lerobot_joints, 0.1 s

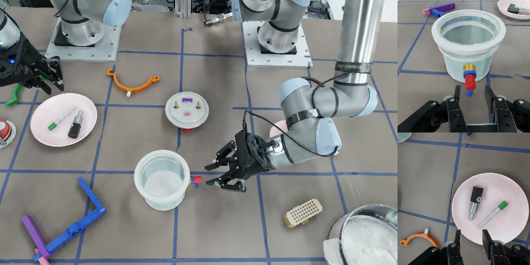R joints 66 -103 127 -107 -79 -36, 379 -340 169, -3 23 -97, 17 -96 -23, 34. L joints -85 -120 -110 -41 38 92, 592 86 85, 7 -78 -62, -100 -8 -1, 38. Camera 876 14 801, -50 5 -86, 1 100 5
{"right_j1.pos": 65.8, "right_j2.pos": -103.1, "right_j3.pos": 126.6, "right_j4.pos": -107.4, "right_j5.pos": -78.8, "right_j6.pos": -36.0, "right_grip.pos": 39, "left_j1.pos": -84.5, "left_j2.pos": -120.5, "left_j3.pos": -109.9, "left_j4.pos": -40.7, "left_j5.pos": 38.1, "left_j6.pos": 92.4, "left_grip.pos": 44}

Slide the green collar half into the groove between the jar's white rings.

{"right_j1.pos": 58.0, "right_j2.pos": -103.6, "right_j3.pos": 128.9, "right_j4.pos": -107.5, "right_j5.pos": -78.4, "right_j6.pos": -47.7, "right_grip.pos": 38, "left_j1.pos": -84.5, "left_j2.pos": -120.5, "left_j3.pos": -109.9, "left_j4.pos": -40.7, "left_j5.pos": 38.1, "left_j6.pos": 92.4, "left_grip.pos": 43}
